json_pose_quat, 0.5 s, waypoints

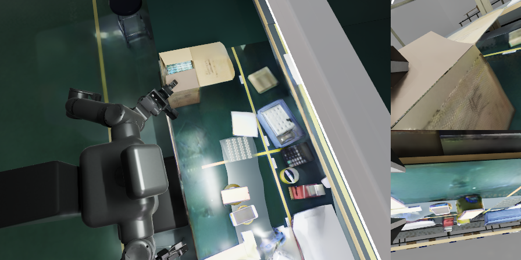R 96 -307 82, 91 24 -34, 37 -9 93, 58. L 216 475 247, 62 69 -37, -61 12 -79, 0. Camera 197 -114 1213, 7 31 -95, 98 -22 0
{"right": {"position": [0.096, -0.307, 0.082], "rotation": [0.308, 0.556, 0.601, 0.485], "gripper": 0.058}, "left": {"position": [0.216, 0.475, 0.247], "rotation": [0.558, -0.661, 0.499, -0.048], "gripper": 0.000}}

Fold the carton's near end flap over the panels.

{"right": {"position": [0.096, -0.306, 0.082], "gripper": 0.059}, "left": {"position": [0.217, 0.495, 0.222], "rotation": [0.563, -0.672, 0.480, -0.035]}}
